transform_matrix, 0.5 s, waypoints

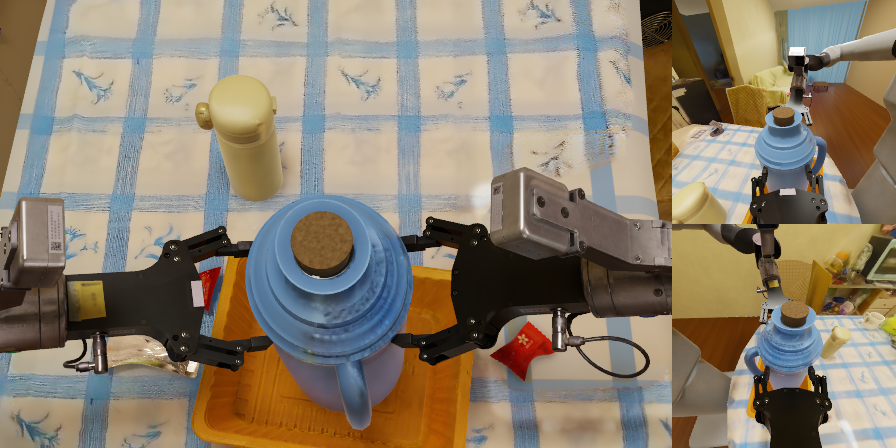R 324 -45 280, 8 87 -49, 100 -8 2, 71. L 321 86 276, 18 -91 -37, -98 -19 -2, 71. Camera 149 -10 849, 38 4 -93, 1 -100 -4
right matrix: 0.021 0.997 0.080 0.324 0.492 -0.080 0.867 -0.045 0.870 0.021 -0.492 0.280; gripper: 0.071
left matrix: 0.051 -0.982 0.180 0.321 -0.369 -0.186 -0.911 0.086 0.928 -0.020 -0.372 0.276; gripper: 0.071

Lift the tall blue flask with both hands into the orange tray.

right matrix: 0.001 0.998 0.068 0.318 0.470 -0.060 0.881 -0.037 0.883 0.030 -0.469 0.278; gripper: 0.070
left matrix: 0.035 -0.987 0.154 0.314 -0.346 -0.157 -0.925 0.076 0.938 -0.021 -0.347 0.274; gripper: 0.070
